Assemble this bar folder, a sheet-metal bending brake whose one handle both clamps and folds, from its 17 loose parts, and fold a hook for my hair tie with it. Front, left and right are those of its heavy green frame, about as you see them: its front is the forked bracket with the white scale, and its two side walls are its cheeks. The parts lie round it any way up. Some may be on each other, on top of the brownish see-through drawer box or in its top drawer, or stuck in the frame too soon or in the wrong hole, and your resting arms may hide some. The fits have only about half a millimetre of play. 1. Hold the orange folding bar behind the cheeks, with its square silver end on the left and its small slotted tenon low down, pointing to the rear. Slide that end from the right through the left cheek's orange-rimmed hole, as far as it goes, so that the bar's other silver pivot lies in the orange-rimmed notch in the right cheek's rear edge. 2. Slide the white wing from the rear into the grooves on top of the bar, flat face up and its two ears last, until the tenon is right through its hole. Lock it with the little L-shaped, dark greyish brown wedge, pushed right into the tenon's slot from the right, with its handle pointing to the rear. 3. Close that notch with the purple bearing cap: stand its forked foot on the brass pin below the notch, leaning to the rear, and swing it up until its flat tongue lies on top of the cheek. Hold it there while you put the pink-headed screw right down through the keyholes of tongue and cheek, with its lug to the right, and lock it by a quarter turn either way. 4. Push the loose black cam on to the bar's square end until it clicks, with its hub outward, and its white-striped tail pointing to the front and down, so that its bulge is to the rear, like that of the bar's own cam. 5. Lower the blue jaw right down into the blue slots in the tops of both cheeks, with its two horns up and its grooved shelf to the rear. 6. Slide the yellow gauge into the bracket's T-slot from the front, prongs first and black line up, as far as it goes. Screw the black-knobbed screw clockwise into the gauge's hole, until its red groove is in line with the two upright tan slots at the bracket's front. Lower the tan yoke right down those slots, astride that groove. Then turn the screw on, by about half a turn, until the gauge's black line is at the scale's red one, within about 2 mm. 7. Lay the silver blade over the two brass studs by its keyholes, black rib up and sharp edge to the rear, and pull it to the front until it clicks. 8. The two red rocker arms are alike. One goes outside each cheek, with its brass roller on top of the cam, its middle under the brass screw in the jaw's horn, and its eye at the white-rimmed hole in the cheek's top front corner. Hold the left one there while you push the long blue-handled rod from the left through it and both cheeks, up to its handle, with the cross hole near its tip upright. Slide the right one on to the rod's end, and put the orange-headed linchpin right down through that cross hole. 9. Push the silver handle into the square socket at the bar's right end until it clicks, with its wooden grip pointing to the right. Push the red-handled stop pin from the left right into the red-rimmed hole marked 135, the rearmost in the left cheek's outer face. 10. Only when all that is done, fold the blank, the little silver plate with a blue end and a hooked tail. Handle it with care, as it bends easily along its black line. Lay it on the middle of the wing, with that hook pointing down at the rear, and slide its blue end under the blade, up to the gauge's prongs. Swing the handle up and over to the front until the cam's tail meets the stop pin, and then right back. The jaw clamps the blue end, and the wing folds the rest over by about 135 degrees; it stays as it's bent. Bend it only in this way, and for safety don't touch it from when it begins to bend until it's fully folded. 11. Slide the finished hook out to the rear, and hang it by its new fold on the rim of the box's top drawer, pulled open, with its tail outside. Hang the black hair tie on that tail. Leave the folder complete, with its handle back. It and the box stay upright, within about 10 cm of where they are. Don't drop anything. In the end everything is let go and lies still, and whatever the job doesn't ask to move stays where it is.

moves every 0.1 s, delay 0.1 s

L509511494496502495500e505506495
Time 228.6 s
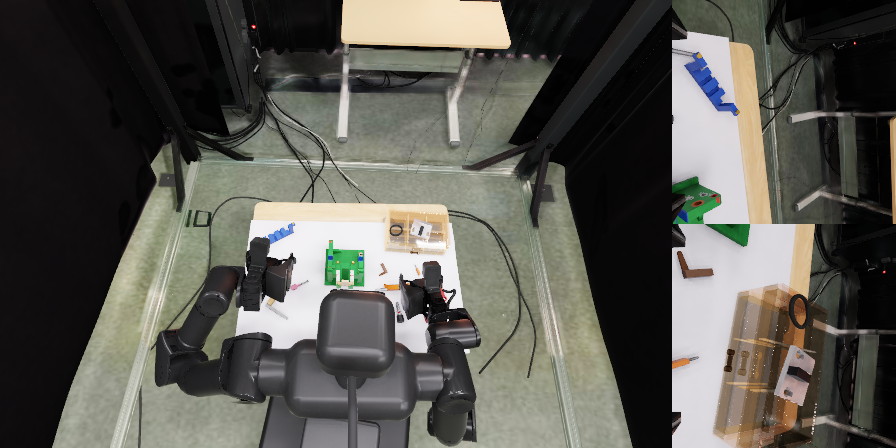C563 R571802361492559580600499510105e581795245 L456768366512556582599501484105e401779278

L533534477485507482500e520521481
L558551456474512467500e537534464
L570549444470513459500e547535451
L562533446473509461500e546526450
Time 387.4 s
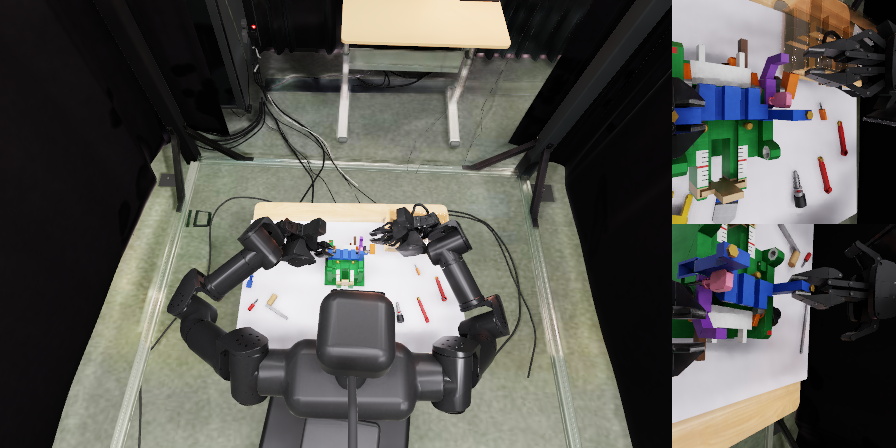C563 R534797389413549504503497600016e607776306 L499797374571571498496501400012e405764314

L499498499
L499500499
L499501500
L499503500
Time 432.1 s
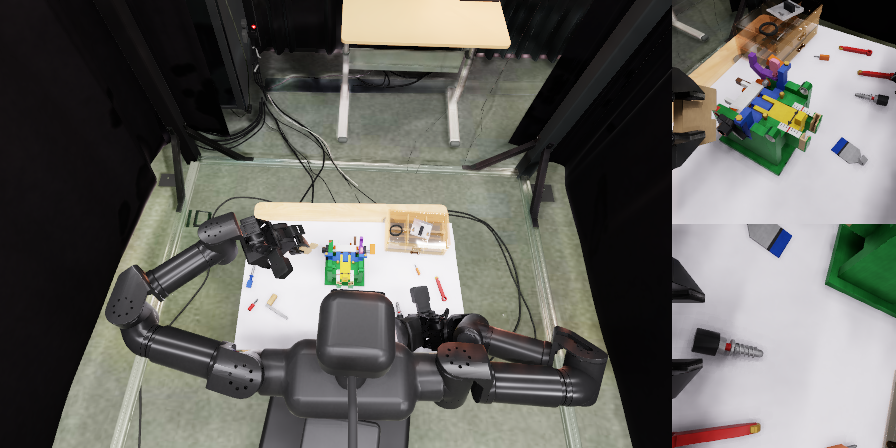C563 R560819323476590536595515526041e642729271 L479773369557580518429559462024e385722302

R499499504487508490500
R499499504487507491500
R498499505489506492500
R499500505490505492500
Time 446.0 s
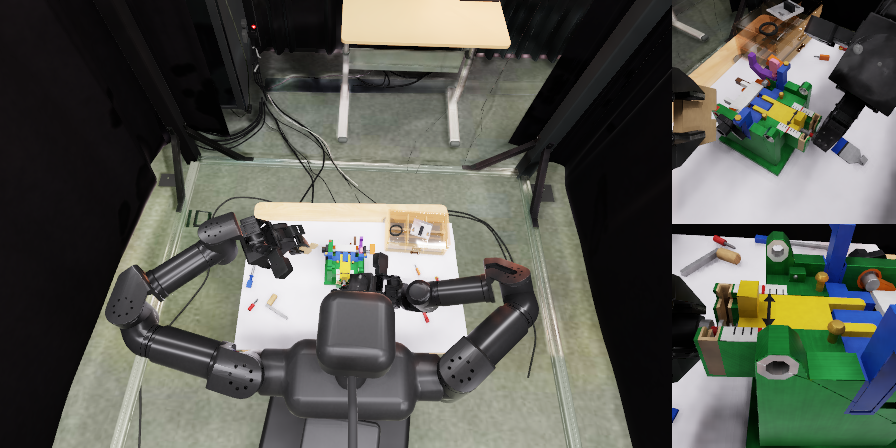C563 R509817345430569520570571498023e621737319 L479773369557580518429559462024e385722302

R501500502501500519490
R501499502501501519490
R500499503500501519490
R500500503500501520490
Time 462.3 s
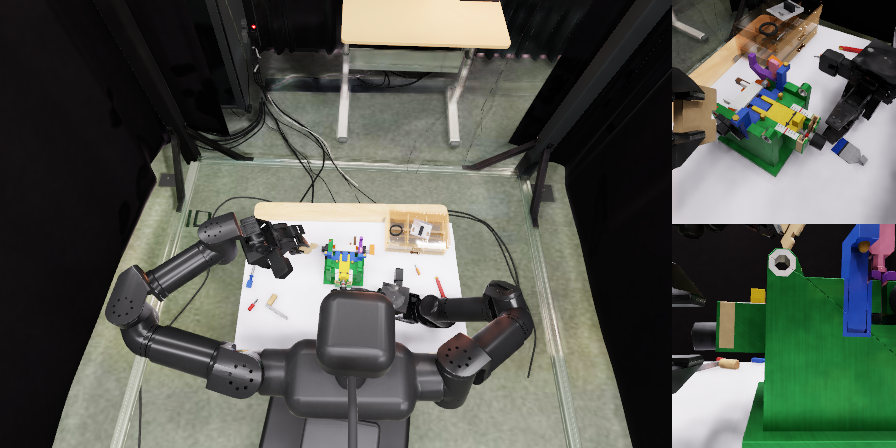C563 R515816344403500523500600501035e623753310 L479773369557580518429559462024e385722302

R508500499
R508500499
R507500500
R504500500
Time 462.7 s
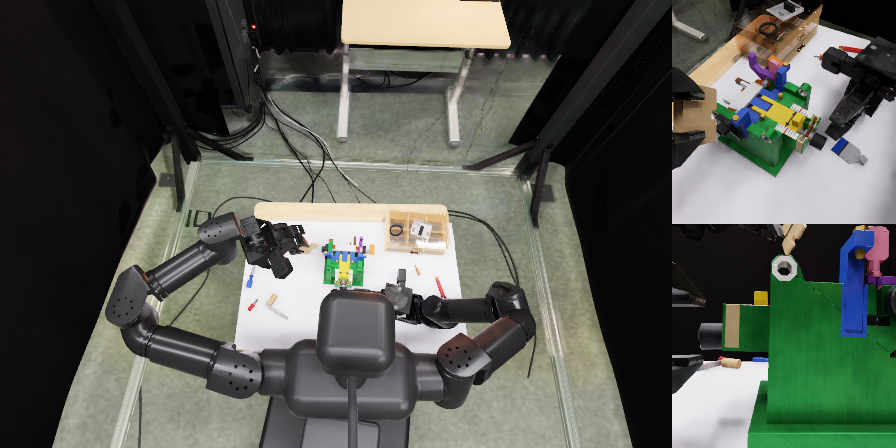C563 R518816344403500523500600501035e624752309 L479773369557580518429559462024e385722302

R502500500
R502500500
R502501501
R502501501
R502501501
R502501501
R502501501
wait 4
L503501499500501501490e502499504
L511506497499504504490e507496515
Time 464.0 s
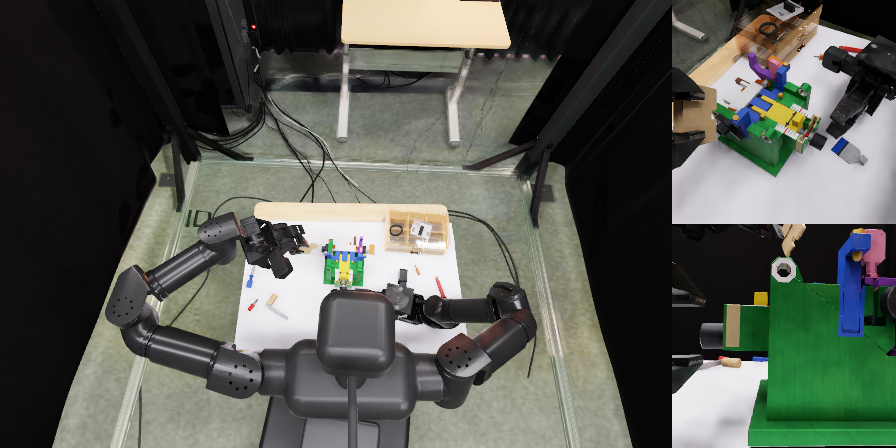C563 R518816344403500523500600501035e625752309 L479773369557581517428559462024e385722303

L522512495498508508490e515492529
L531518493497512512490e524488541
L536522490497514515490e533485548
L538525486497515518490e542483550
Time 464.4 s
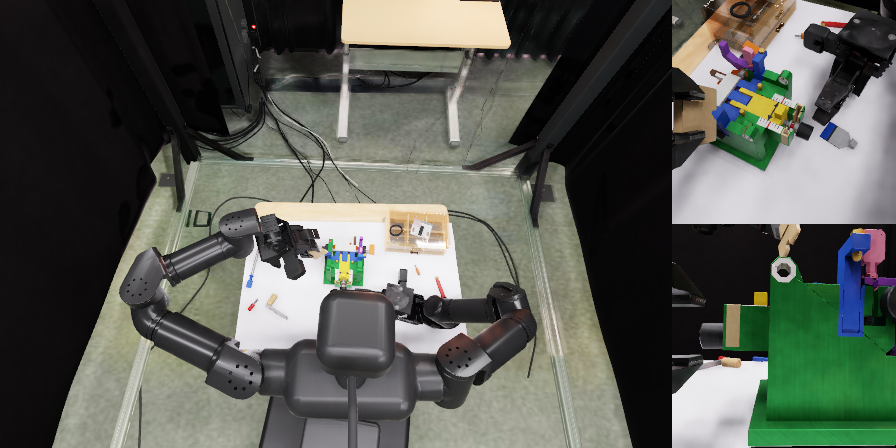C563 R518816344403500523500600501035e625752309 L488778366547588508417547471024e393718314

L536526483498516520490e549482549
L534526482500516520490e554482544
L529525482501515519490e556484537
L523523483502513518490e554486529
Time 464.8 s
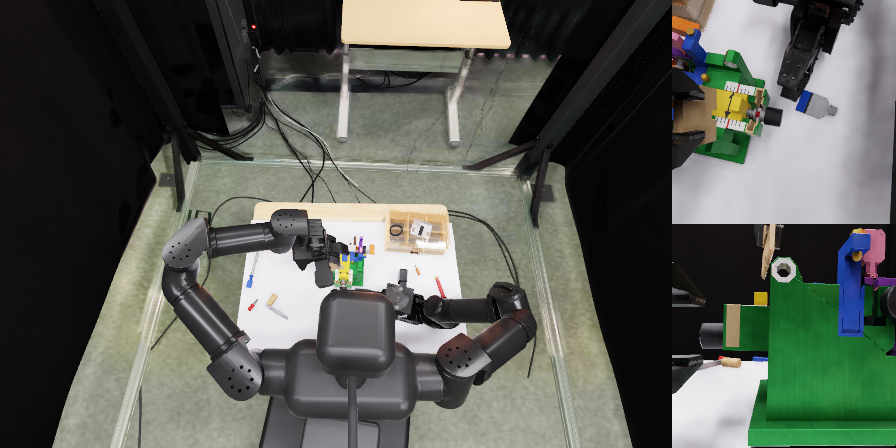C563 R518816344403500523500600501035e625752309 L503789358522598498403522491024e412712333

L517519486503511516490e548489521
L512514490503509513490e538492514
L507508495502505508490e524495508
L502503499501502503490e509498503
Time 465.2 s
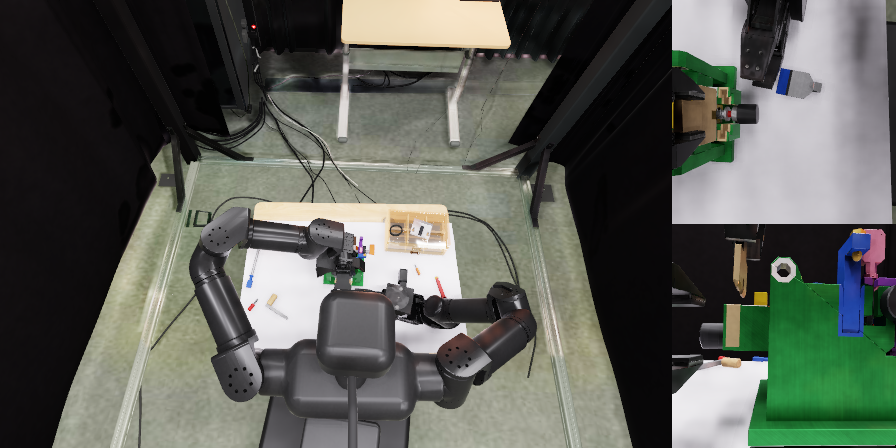C563 R518816344403500523500600501035e625752309 L510795353502600500400502506024e430708341

hold
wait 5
L500501500
L500502500
L500503500
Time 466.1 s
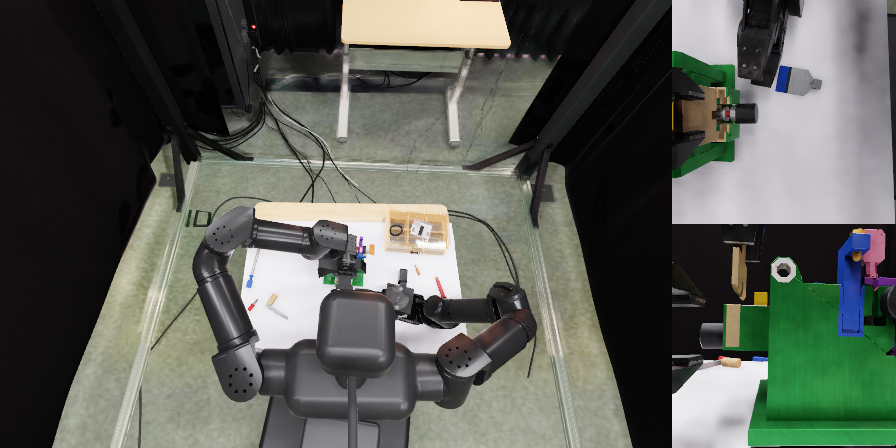C563 R518816344403500523500600501035e625752309 L510796353500600501400500507024e432707342

L501504500
L501504499
L501503499
L501504499
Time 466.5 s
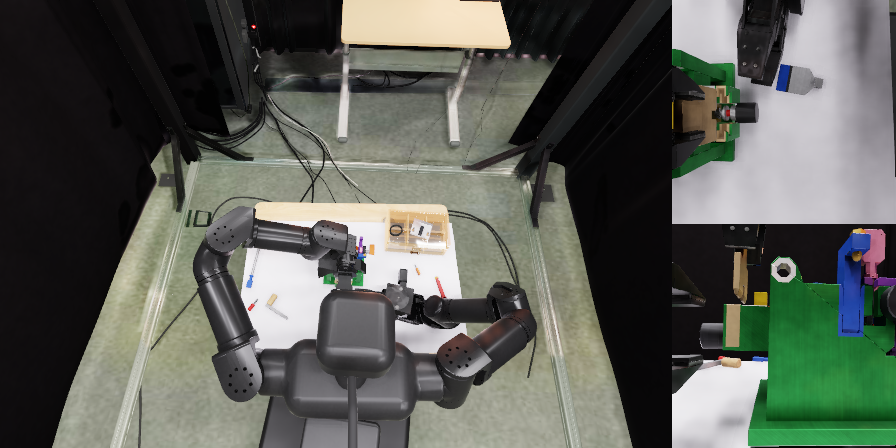C563 R518816344403500523500600501035e625752309 L510797353500600501400500507024e432708342

L501504499
L501504499500499500490
L501503499
L501503498
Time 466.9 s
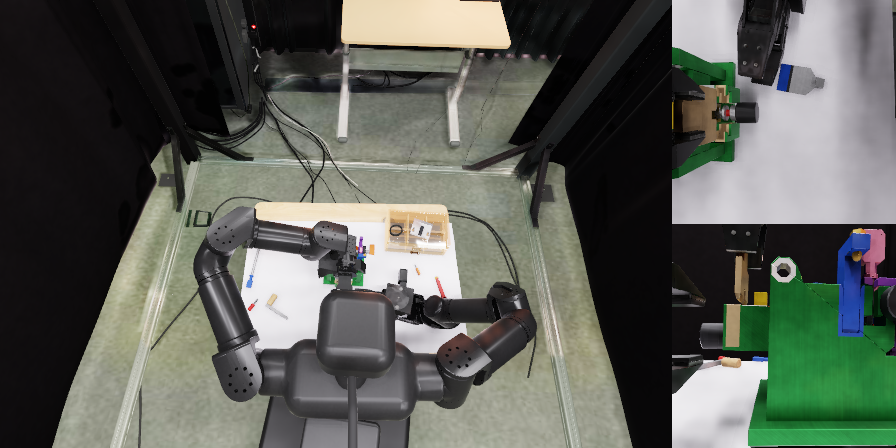C563 R518816344403500523500600501035e625752309 L510798353500600501400500506024e432708342

L501503498
L501503499
L501504499
L501504499
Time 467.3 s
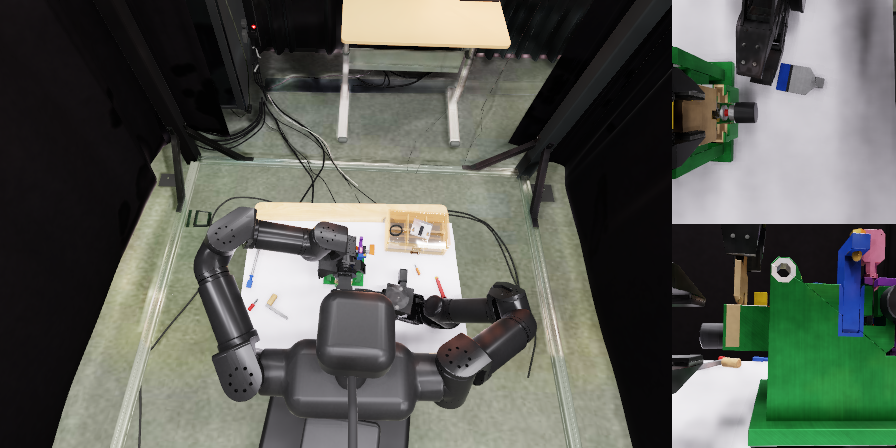C563 R518816344403500523500600501035e625752309 L510799353500600501400500506024e432708342

L501504498
L501503499
L501503499
L501504499
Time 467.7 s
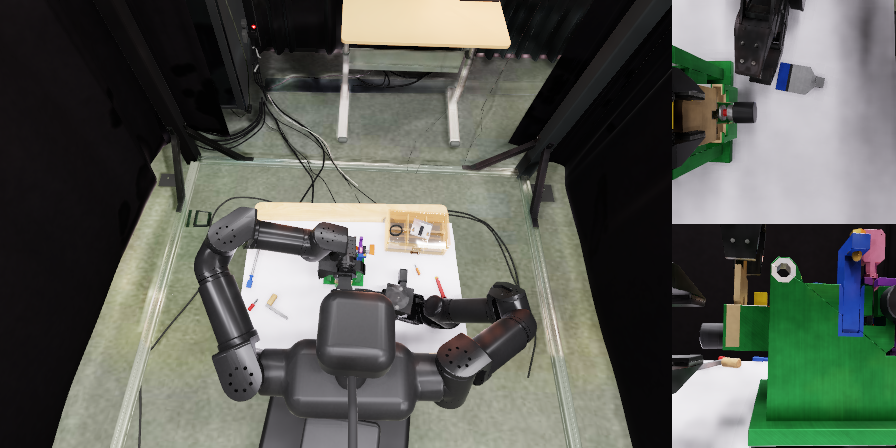C563 R518816344403500523500600501035e625752309 L510800353500600501400500506024e432709342

L501503499
L501503499
L501504499
L501503499
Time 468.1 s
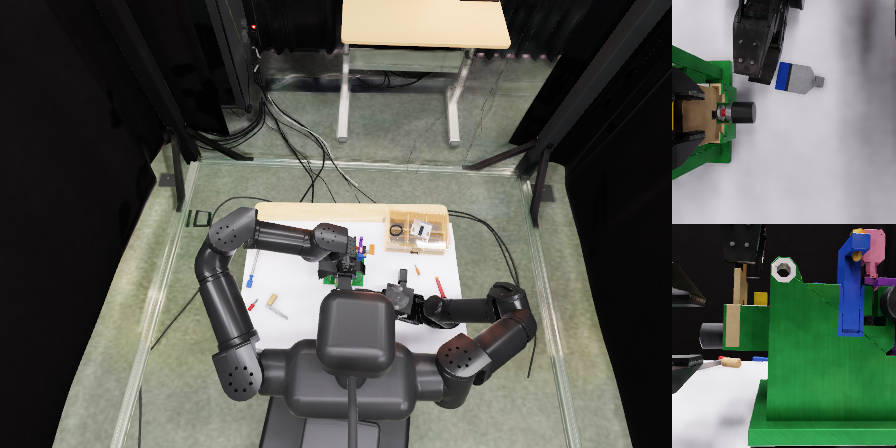C563 R518816344403500523500600501035e625752309 L510800353500600501400500506024e432709342

L501503499
L501504499
L501504499
L500504500
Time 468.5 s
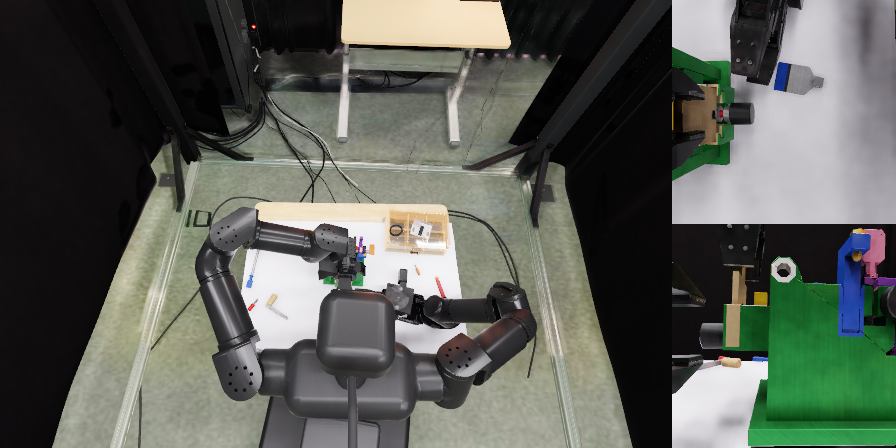C563 R518816344403500523500600501035e625752309 L510801353500600501400500506024e433710342

L500504500
L500504500
L501504500
L501504500
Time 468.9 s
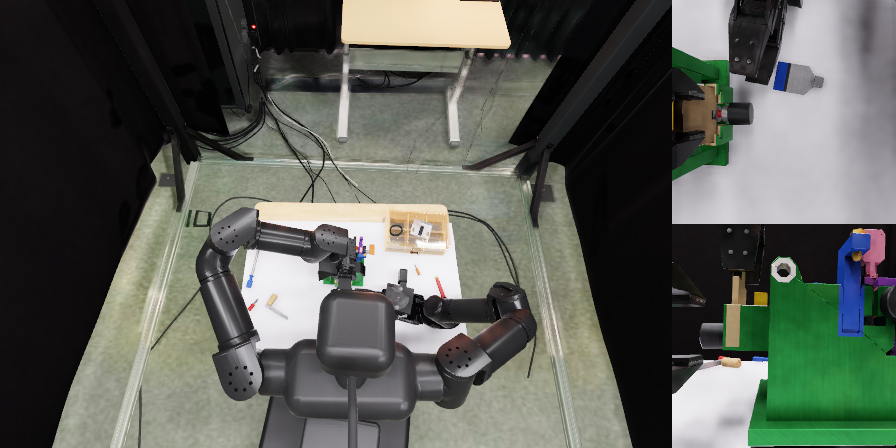C563 R518816344403500523500600501035e625752309 L510802353500600501400500506024e433710343

L500504500
L500504500
L500504500
L500504500
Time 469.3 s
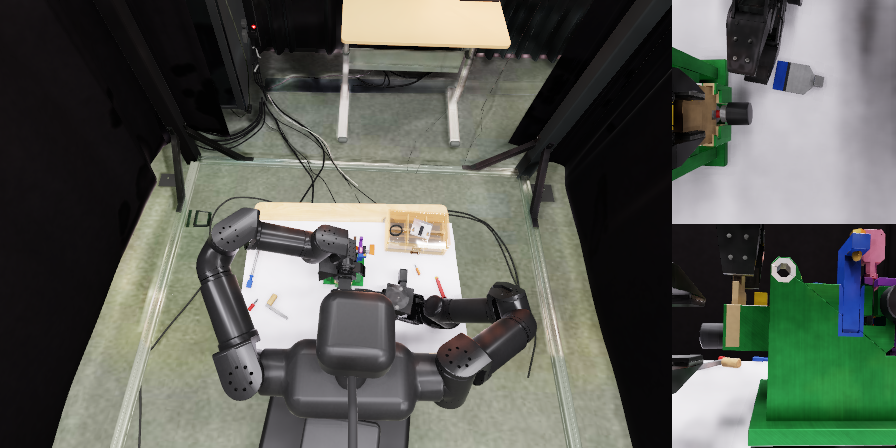C563 R518816344403500523500600501035e625752309 L510803353500600501400500506024e433711343

L501504500
L501505500
L500504500
L500504500
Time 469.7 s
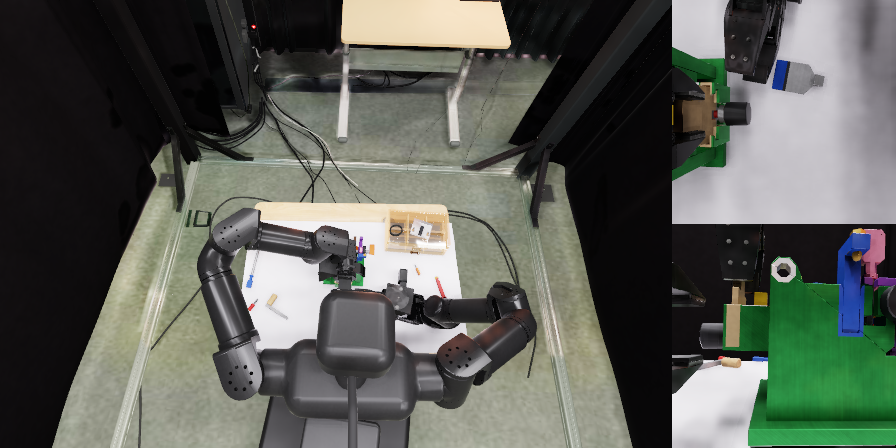C563 R518816344403500523500600501035e625752309 L510804353500600501400500506024e433711343

L500504500
L500504500
L501504500
L501505500
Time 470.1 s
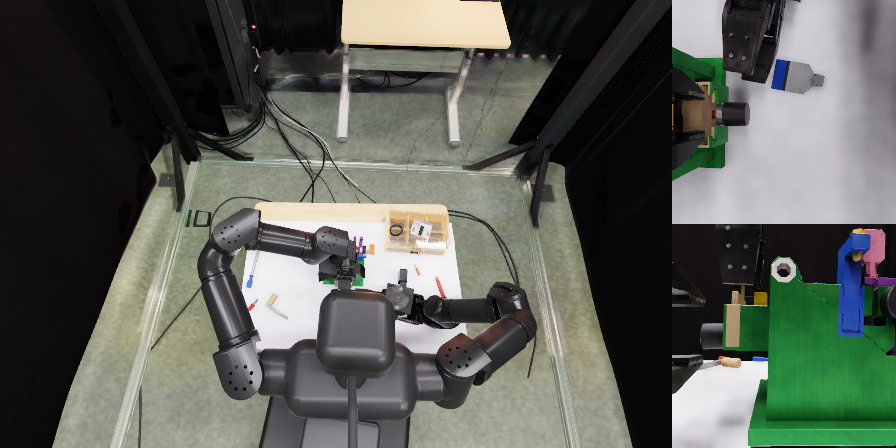C563 R518816344403500523500600501035e625752309 L510805353500600501400500506024e433712343

L500504500
L500503500
L500504500
L500505500
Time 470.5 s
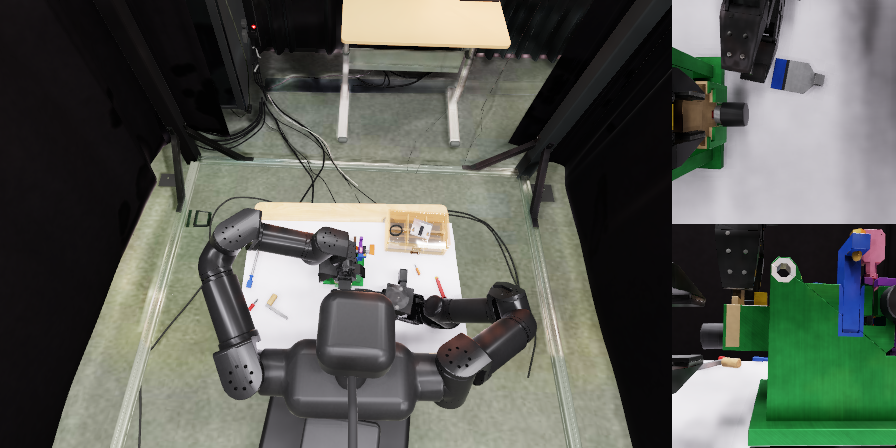C563 R518816344403500523500600501035e625752309 L510806353500600501400500506024e434712343

L500505500
L500505500
L500505500
L500500500
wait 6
L501501500
L501502500
L500502500
L500503500
L500505500
L500506500
L500505500
L500505500
L500500500
hold
hold
hold
L500499500
L500498500
hold
L500499500499500500490
L500500500
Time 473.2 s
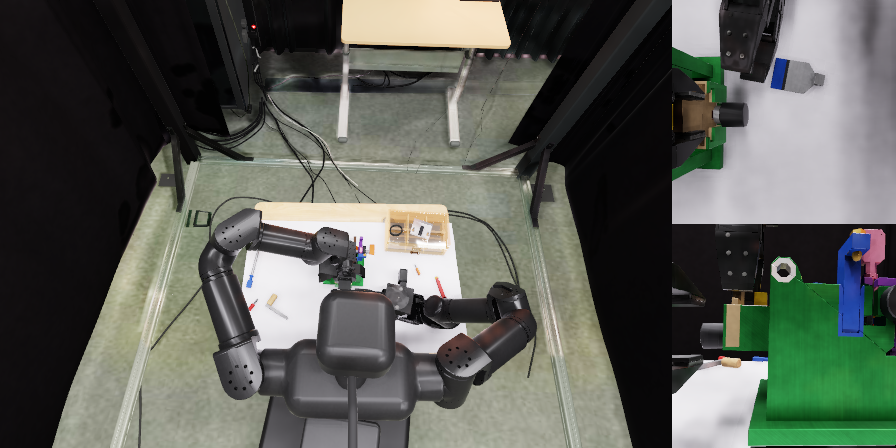C563 R518816344403500523500600501035e625752309 L510807353500600501400500506023e434712343

L500502500
L500502499
L500502499
L500503499
L500504500
L500505500
L500506499
L500505499
L500505500
L500505499
L500505499
L500505499
L500505499
L500505499
L500505499
L500502499500500501490
L500499499
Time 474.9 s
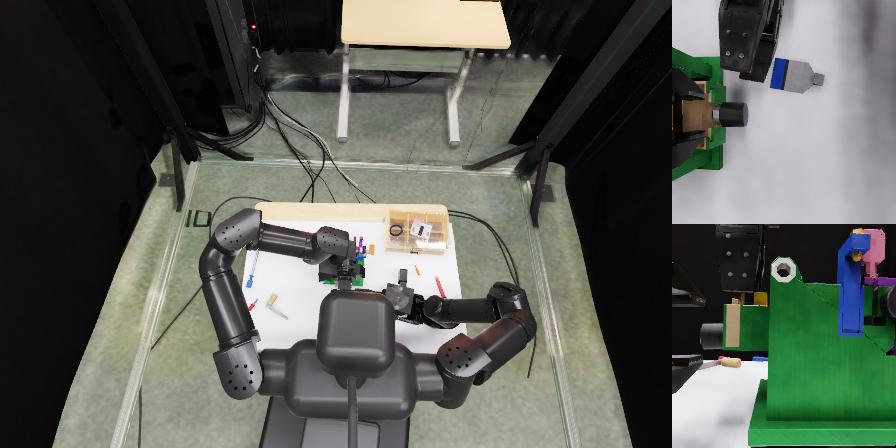C563 R518816344403500523500600501035e625752309 L510807353500600500400500507023e434713343

hold
L500500498
hold
L500501498
L500502499
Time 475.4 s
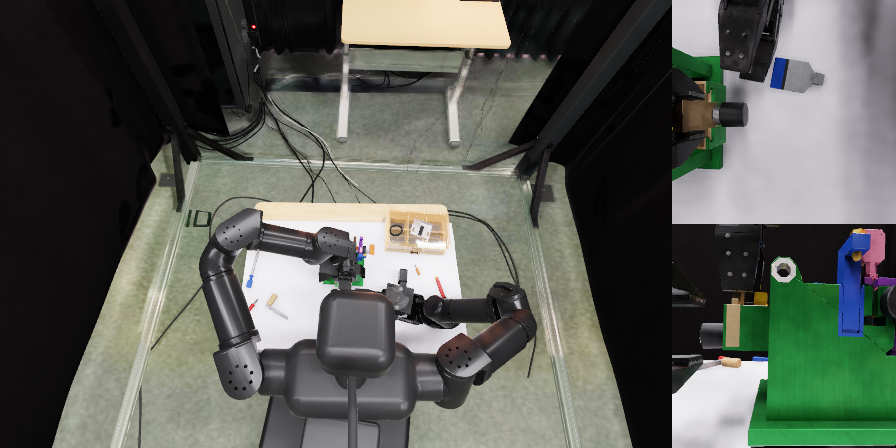C563 R518816344403500523500600501035e625752309 L510807353499600500400499507023e434713344

L500502499
L500503498
L500503498
L500504499
L500504499
L500504499
L500504499
L500503499
L500503499
L500503499
L500503499
L500503499
L500503499
L500503499500500500514
L500503499500500500513
L500503499500500501511
L501502498
L501501498
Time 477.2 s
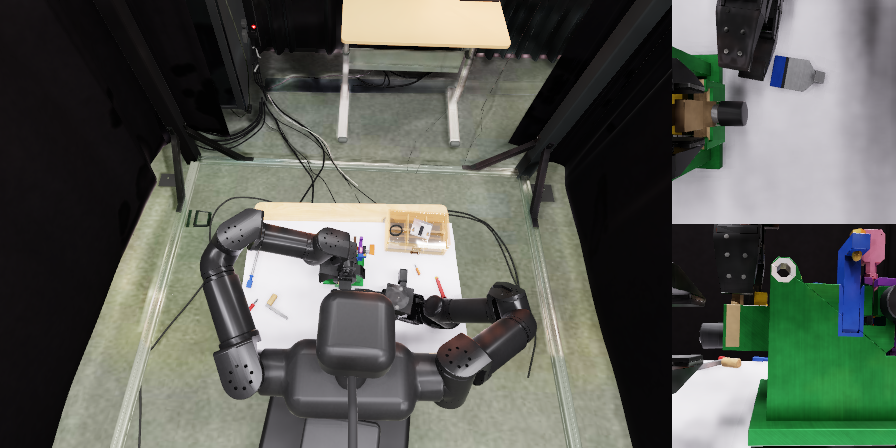C563 R518816344403500523500600501035e625752309 L510808353498600501400498507035e435713344

hold
hold
L501495499
L501489499
L502484501
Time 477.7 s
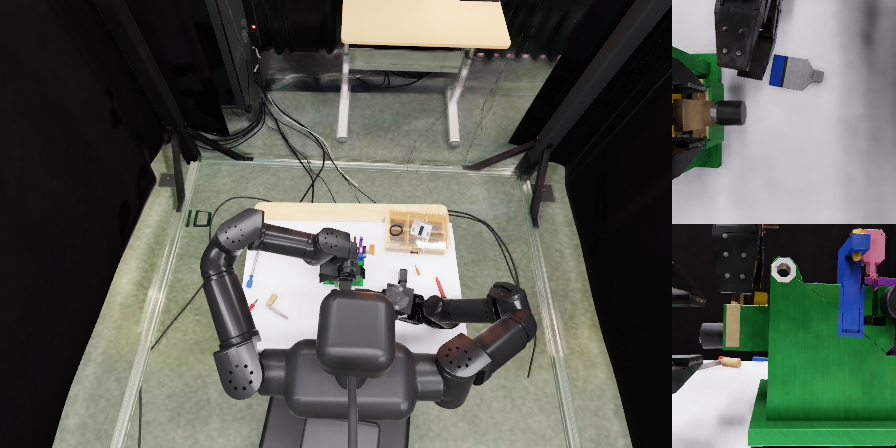C563 R518816344403500523500600501035e625752309 L510806352498600500400498507035e435712344

L501483501
L501489501
L501496500
hold
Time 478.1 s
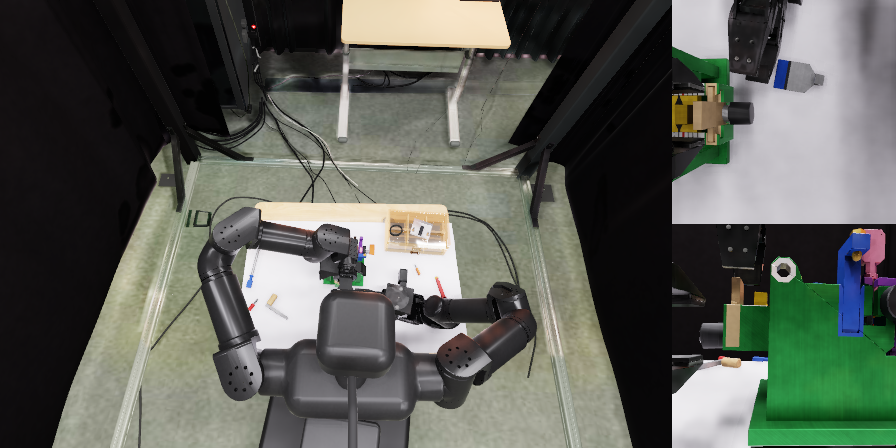C563 R518816344403500523500600501035e625752309 L510802353498600501400498507035e434710343

hold
R501499500501499499500e501499500
R502498500505497497500e502495501
R504496501510495495500e503491501
R507494502514493493500e505487501
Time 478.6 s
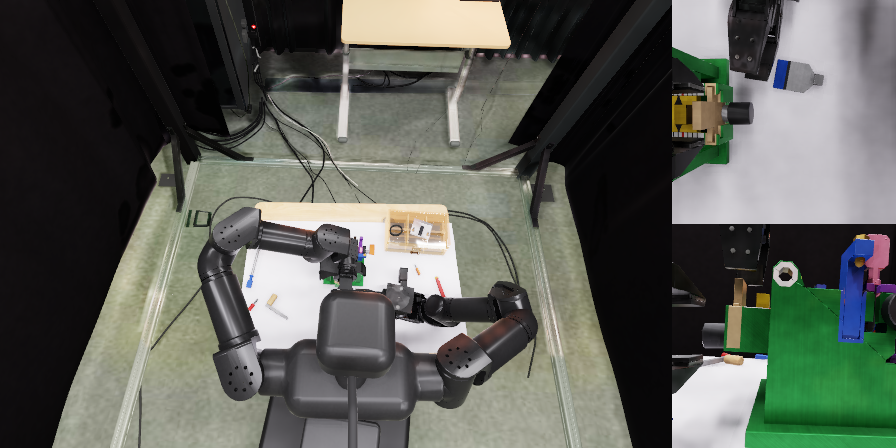C563 R519815344402502519504600508035e626749309 L510802353498600501400498507035e434710343

R511494503518491490500e507482500
R514493505522490488500e508479500
R516492508525490486500e509477498
R519493511528489485500e509476497
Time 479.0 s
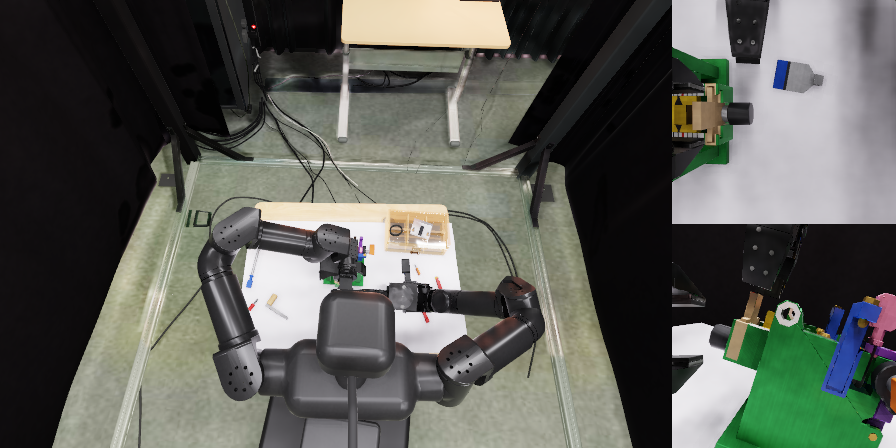C563 R524814344401514509516593534035e628743308 L510802353498600501400498507035e434710343

R522492514529489485500e509475495
R524492517530490484500e509475494
R524490520530491484500e509476492
R524488522530491485500e508478490
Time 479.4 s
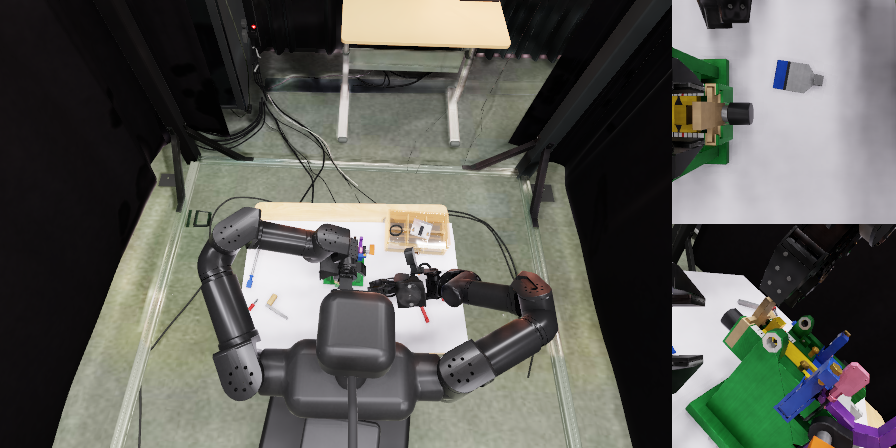C563 R533812349406535503526565571035e631734306 L510802353498600501400498507035e434710343

R524487523529492486500e508480490
R522487523527493487500e507483489
R520486521524494489500e506485490
R517486519521495491500e505488491
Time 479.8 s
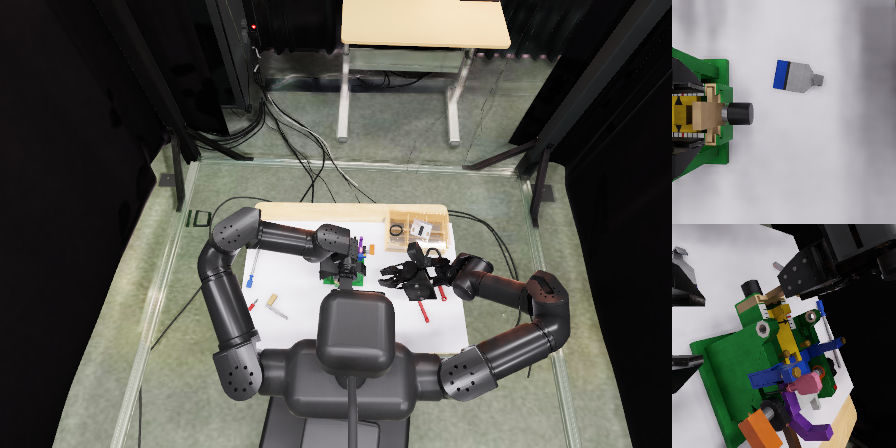C563 R542808358415551510526526593035e634727302 L510802353498600501400498507035e434710343

R513488516517496492500e504490492
R509490512513497494500e503493494
R505493507508498497500e502496496
R502497502503500499500e501499498
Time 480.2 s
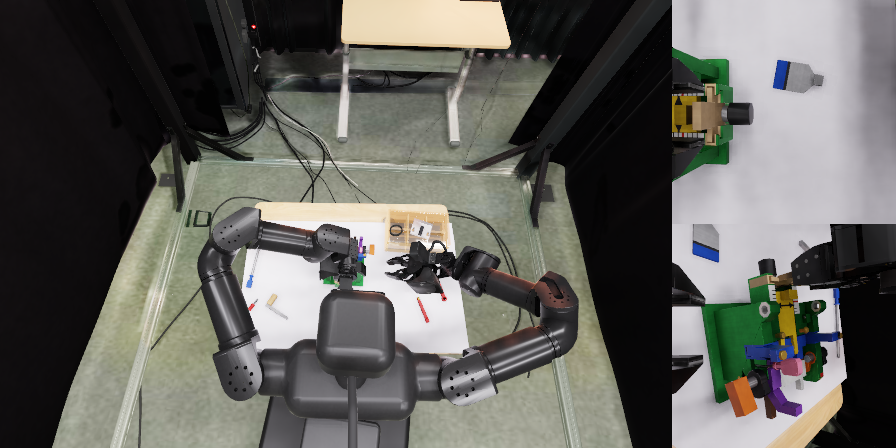C563 R547804363420557517523503597035e636723300 L510802353498600501400498507035e434710343

hold
hold
hold
hold
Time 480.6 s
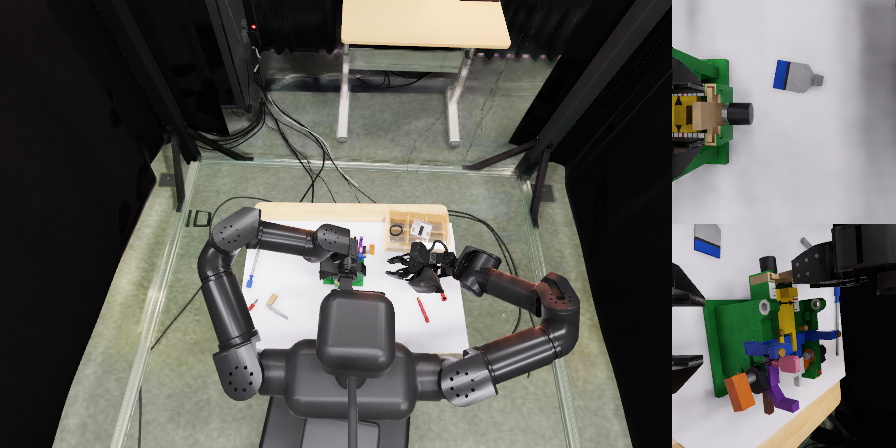C563 R548804364420557518523501597035e636723299 L510802353498600501400498507035e434710343

L500487500
L500475500
L501480502
L501493501
hold
